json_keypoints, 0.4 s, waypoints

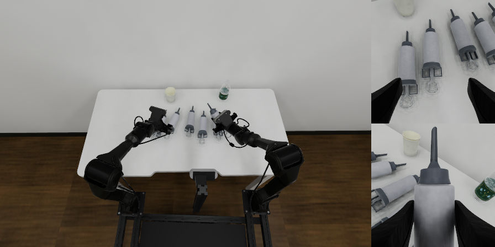R 399 -130 166, 78 41 -48, 56 -80 22, 43. L 349 150 181, 55 -29 -78, -38 -92 7, 79. Camera -164 45 1079, 50 -1 -87, -1 -100 0
{"right": {"points": [305.7, -178.6, 223.5, 381.2, -104.7, 158.4, 416.5, -155.2, 172.6]}, "left": {"points": [282.3, 184.4, 275.2, 330.1, 104.3, 184.9, 367.4, 195.9, 177.9]}}

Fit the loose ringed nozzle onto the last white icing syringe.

{"right": {"points": [340.6, -203.3, 219.0, 413.8, -152.2, 135.0, 435.3, -197.5, 141.3]}, "left": {"points": [287.2, 204.2, 263.7, 347.5, 129.0, 176.5, 380.5, 223.0, 175.2]}}
